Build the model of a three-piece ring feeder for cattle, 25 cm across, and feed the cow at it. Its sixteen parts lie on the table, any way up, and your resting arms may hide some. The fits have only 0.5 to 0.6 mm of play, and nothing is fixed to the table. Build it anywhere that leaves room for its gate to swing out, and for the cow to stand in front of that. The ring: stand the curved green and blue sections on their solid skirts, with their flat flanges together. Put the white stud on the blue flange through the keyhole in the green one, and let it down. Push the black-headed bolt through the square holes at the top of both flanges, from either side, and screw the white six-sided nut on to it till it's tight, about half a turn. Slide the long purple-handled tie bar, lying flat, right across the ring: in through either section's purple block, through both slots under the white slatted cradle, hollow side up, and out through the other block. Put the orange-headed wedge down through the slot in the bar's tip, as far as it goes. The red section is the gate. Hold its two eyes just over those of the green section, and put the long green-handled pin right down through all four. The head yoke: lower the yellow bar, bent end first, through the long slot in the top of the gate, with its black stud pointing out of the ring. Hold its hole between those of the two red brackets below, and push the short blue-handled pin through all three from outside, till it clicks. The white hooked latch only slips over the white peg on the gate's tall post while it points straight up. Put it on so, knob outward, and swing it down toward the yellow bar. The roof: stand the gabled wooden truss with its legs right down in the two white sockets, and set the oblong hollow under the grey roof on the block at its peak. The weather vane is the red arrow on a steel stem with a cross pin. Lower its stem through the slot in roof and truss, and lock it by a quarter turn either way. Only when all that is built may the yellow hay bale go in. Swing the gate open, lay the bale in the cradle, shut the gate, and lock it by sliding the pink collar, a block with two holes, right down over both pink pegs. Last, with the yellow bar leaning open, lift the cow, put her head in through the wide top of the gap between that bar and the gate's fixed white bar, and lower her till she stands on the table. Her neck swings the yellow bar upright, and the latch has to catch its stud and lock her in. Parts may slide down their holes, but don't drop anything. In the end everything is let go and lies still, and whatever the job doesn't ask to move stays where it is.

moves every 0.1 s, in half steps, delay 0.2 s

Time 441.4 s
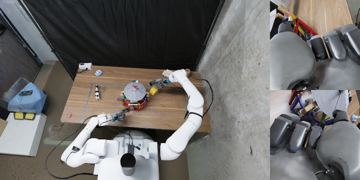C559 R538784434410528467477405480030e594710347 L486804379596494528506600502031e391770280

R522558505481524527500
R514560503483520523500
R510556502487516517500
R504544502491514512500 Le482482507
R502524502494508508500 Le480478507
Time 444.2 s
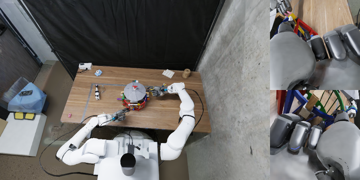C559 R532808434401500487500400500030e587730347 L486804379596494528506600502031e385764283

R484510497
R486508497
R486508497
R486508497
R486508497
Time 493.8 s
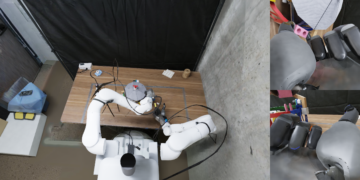C559 R559814398492455589571435473083e614725322 L526797406448579532550498587031e447712363

L496504502
hold
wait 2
L498508502496500500490
L498512504494498500490
L496510506
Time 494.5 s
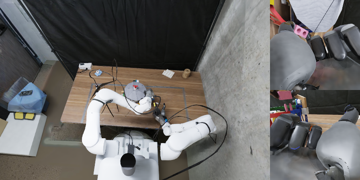C559 R559814398492455589571435473083e614725322 L524799407448579531550499587031e446713363

L500504504
hold
hold
hold
L502504500498502498490
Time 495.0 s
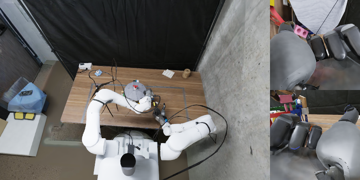C559 R559814398492455589571435473083e614725322 L524800408447580529549500587031e445714363

L502510500
L500508500
L500510500
L500514500
L500512498
L500506498
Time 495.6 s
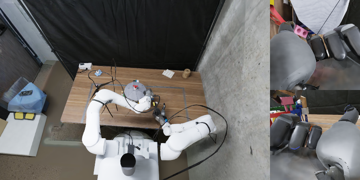C559 R559814398492455589571435473083e614725322 L524802408449581529550501587031e445716363

hold
hold
L500508500
L500514500502502500490
L500516500
L498516500
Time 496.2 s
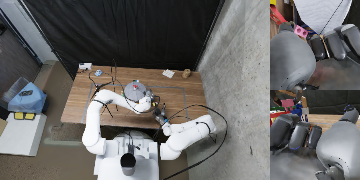C559 R559814398492455589571435473083e614725322 L524804408449581529550500587031e445717363

L498516500
L498516500500502500490
L498510500
L498506500
L498506498
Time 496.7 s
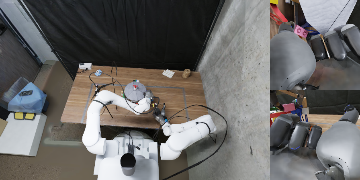C559 R559814398492455589571435473083e614725322 L524807408449581531551499586031e445719363

L498506498
L496506498
L496506498
L498506498
L498506498
L496506496
L496506496
L498506496
L498506496
L498506496
L498506496498500502519
L498506496498500502519
L498506496498500502516
L498502496
L498502496
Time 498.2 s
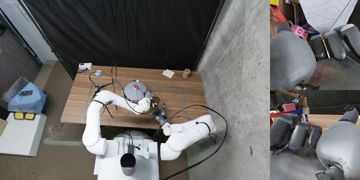C559 R559814398492455589571435473083e614725322 L524807409449581530551500586043e445718363

L498502496
L498502498
L498502498
L498502496
L498502498
L498502498
L498502498
L498502498
L498502496
L498502498
L498502498
L498502498
L498502498
L498502498
L498502498
L513478487
L529452479
L525412483508506500500
L512384491516512497500
L484376505520514495514
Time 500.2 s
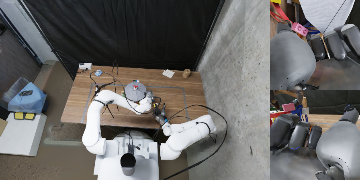C559 R559814398492455589571435473083e614725322 L527800405448580531552501585044e444713363

L468376511520516493514
L451384516519512487506
L439390517519510481500
L431420517513504481500
L431444515511500481500
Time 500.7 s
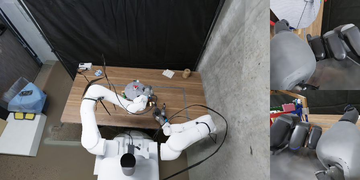C559 R559814398492455589571435473083e614725322 L519773407460577549561483577056e430699361

L433458513509500482500
L456476508506498490500
L450486510506496490500
L440488511507496484500e424528461
L421494516505492482500e410536448
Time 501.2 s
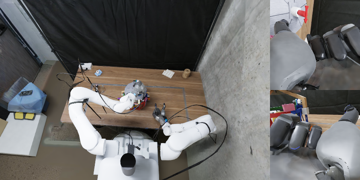C559 R559814398492455589571435473083e614725322 L506764410470578555559469575056e408698354

L448502506501494488500
L450506508508500504500
L443504513517506515500
L447506512513504513500
L454502510516502495500
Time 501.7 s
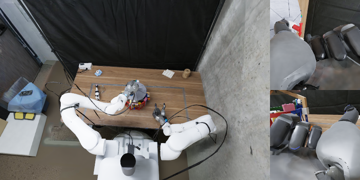C559 R559814398492455589571435473083e614725322 L491764413472574562557461572056e394703345

L456498510521504479500
L438514507513494471500
L428520507507486468500
L426516509507486478500
L420518512509486488500
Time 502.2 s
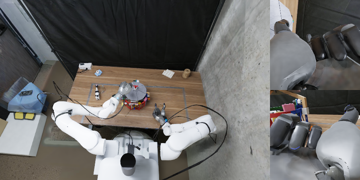C559 R559814398492455589571435473083e614725322 L479764416484568572549442566056e383710333

L423510516512486491500
L421512516516492499500
L423510516522498509500
L431512513521498511500
L431514513521498513500
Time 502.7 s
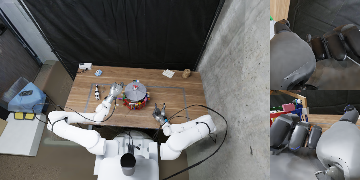C559 R559814398492455589571435473083e614725322 L461766419482558579542432560056e377717322

L427510515525500519500
L439510513519500515500
L439508513517500517500
L433502515521502523500e498494492
L445506513515500517500e500490502
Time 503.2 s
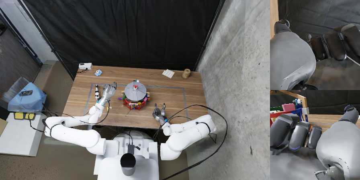C559 R559814398492455589571435473083e614725322 L447768422477540589553429546056e375719316

L447500514517502519500
L443498517523504525500
L451502514517500517500
L452514510511502520500
L449516512513506529500
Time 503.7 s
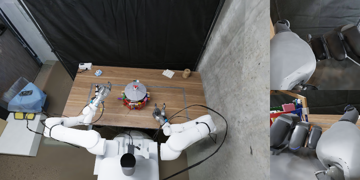C559 R559814398492455589571435473083e614725322 L432771425472522594566433535056e374719315

L453512512509502522500
L454520510505504522500
L451530512505506530500
L453524512503502522500
L464530510499504522500
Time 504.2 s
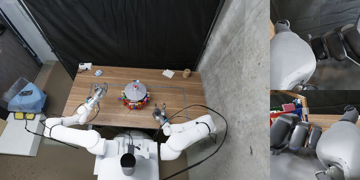C559 R559814398492455589571435473083e614725322 L421776427474509596581448527056e375719315

L464544510495508526500
L464536512495506522500
L470538511493506520500
L474550509489506525500
L476548509489504523500
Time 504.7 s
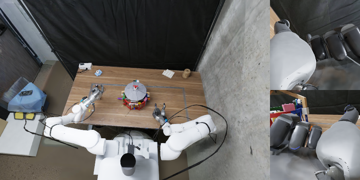C559 R559814398492455589571435473083e614725322 L412787428477509597590465525056e375719316

L478546511491506520500
L479552513491510522500
L480554509491510522500
L482552509491508520500
L486550509493506518500
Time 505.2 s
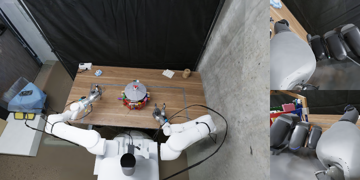C559 R559814398492455589571435473083e614725322 L406801430480514597597486522056e377719321

L488544509493506516500
L494532506495504512500
L498522510498502506500
L500520510
L502518510
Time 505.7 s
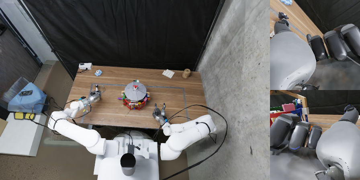C559 R559814398492455589571435473083e614725322 L402811431481517597598499519056e379721326

L504514508
L504512508
L504510508500502500500
L506510508
L504506508
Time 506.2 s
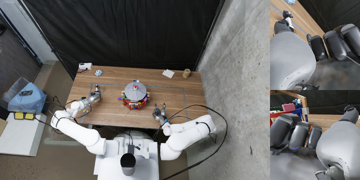C559 R559814398492455589571435473083e614725322 L401816432481518597598499519056e381725328

L506502506
L506496506
L506494506
L506492506
L506492506
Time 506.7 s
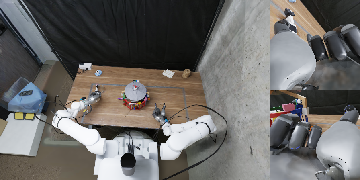C559 R559814398492455589571435473083e614725322 L401818433481518597598500519056e382726329

L506492506
L506494506
L504496504
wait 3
L498514506500500502500
L497530512
L499542512500500502500
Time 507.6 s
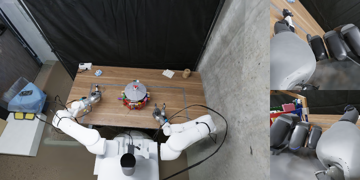C559 R559814398492455589571435473083e614725322 L402817434482517597598500519056e383728330

L498544506
L500536500
L500530500
L500524502
L500520502
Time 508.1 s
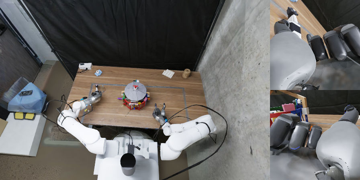C559 R559814398492455589571435473083e614725322 L401824437481517597598500519056e387735333

L500518500
L498516500
L498518502
L498516502
L502512498500500502460
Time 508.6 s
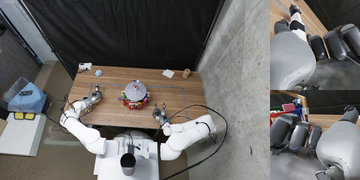C559 R559814398492455589571435473083e614725322 L401827439481517597598500519056e389739333

L500508496500500502460
L500506496500500500469
L500506496500500500469
L500506496498500500469
L500504496
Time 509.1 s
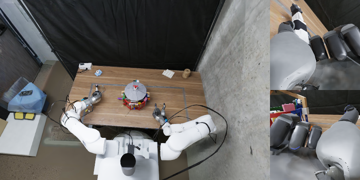C559 R559814398492455589571435473083e614725322 L401828439481516597598500519034e390741334

L500504496
L500504496
L498504498
L498504498
L498504498
L498504498
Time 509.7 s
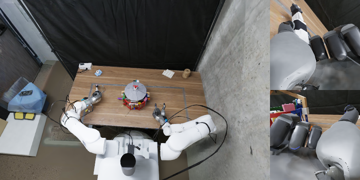C559 R559814398492455589571435473083e614725322 L401828439481516597598500519034e389739333

L500504498
L500504498
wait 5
L496474494502500498490
L494444490504498496490
L486424463505494488490
L484410449509490478490
L508432446507492478490
L532452455505494480490
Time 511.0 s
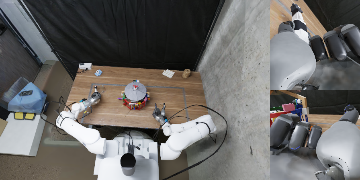C559 R559814398492455589571435473083e614725322 L399821429480519596598494521034e383732328

L550460460503498480490
L531466481503498486490
L533468484503496488490
L545470478501494488490
L558472463499494484490
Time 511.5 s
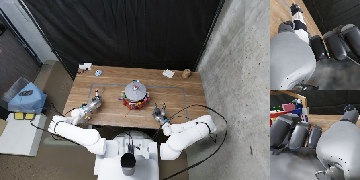C559 R559814398492455589571435473083e614725322 L407817417480523595595483524034e377726320

L535472484501496488490
L535472484502496490490
L545474476500492490490
L558474463497492488490
L537474484502494492490
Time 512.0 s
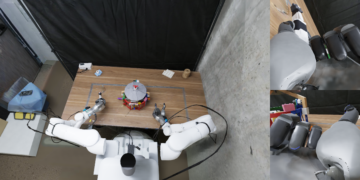C559 R559814398492455589571435473083e614725322 L419816408478529593593476529034e375724316

L537474486502494492490
L545474476502494492490
L560474463500494490490
L535478482502494492490
L537478482500494494490
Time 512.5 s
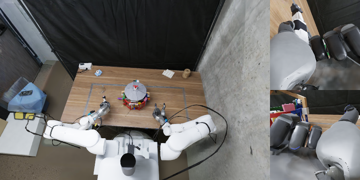C559 R559814398492455589571435473083e614725322 L431814398476533591590473534034e374722312

L545478474498492496490
L562476463498492492490
L537478484500492494490
L541482480498496498490e498504490
L549480472498496502490
